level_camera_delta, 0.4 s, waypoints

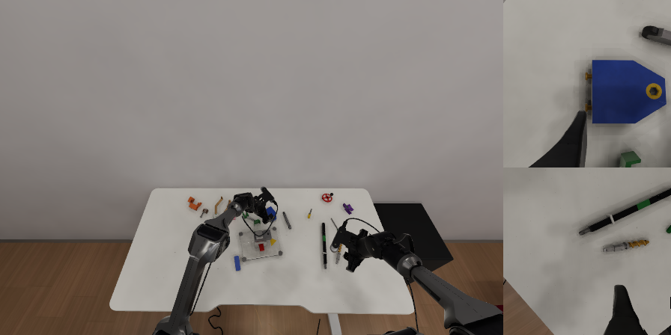R 331 801 309, -2 96 27, 52 -22 82, 35. L 52 945 559, 42 87 26, 54 -1 -84, 87. Camera 1019, -1 75 67, 100 2 0

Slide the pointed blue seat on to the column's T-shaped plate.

R564513483509584535501 L505512506502501501501
